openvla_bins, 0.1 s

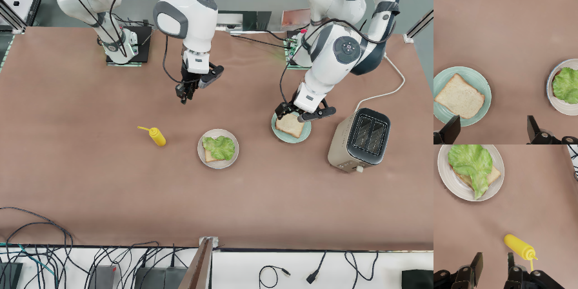R -119 -179 848, -26 59 76, -53 58 -63, 32. L 281 -114 849, -9 34 94, -95 24 -18, 81. Camera 1045, 0 -31 -95

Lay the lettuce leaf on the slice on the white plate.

done
